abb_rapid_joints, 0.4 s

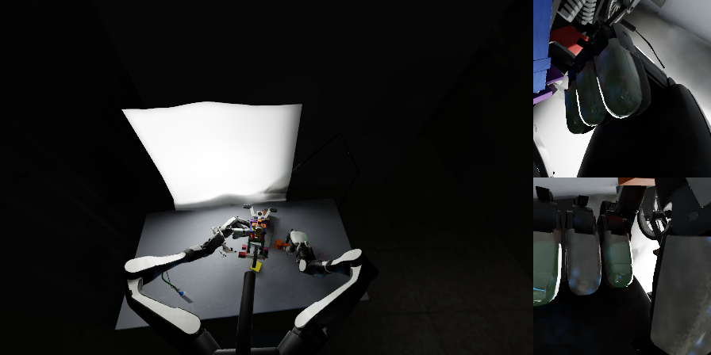R joints -56 -61 51 -122 -57 108, 411 -170 32, 24 83 -50, -96 26 -1, 14, tips 44 90 63, 48 53 71, 19 76 -1, 32 72 -13, 47 73 -29. L joints 31 -59 53 -62 -20 34, 430 16 193, 7 -99 12, 87 0 -50, 18, tips 15 -93 65, 20 -51 71, 9 -76 -4, 27 -74 -14, 44 -77 -30. Camera -43 -41 1200, 63 -2 -78, -2 -100 1
T_ROB_R: MoveAbsJ [-55.8,-60.7,51.3,-122.0,-56.9,107.5], vmax, fine, tool0;
T_ROB_R: g_MoveTo 14.5;
T_ROB_R: Set_thumb [43.7,89.9,63.2];
T_ROB_R: Set_index [47.7,52.9,70.9];
T_ROB_R: Set_middle [19.3,76.0,-1.1];
T_ROB_R: Set_ring [32.0,72.2,-13.0];
T_ROB_R: Set_little [46.6,72.7,-28.7];
T_ROB_L: MoveAbsJ [31.3,-58.5,53.2,-62.2,-20.0,34.5], vmax, fine, tool0;
T_ROB_L: g_MoveTo 18.4;
T_ROB_L: Set_thumb [14.7,-92.8,65.0];
T_ROB_L: Set_index [19.7,-50.5,70.9];
T_ROB_L: Set_middle [9.0,-75.9,-4.3];
T_ROB_L: Set_ring [27.2,-74.2,-14.1];
T_ROB_L: Set_little [44.4,-77.1,-29.7];

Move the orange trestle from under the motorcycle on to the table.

T_ROB_R: MoveAbsJ [-56.7,-61.4,52.1,-122.7,-57.4,108.4], vmax, fine, tool0;
T_ROB_R: g_MoveTo 0.0;
T_ROB_L: g_MoveTo 0.0;
T_ROB_L: Set_thumb [14.7,-92.9,65.0];
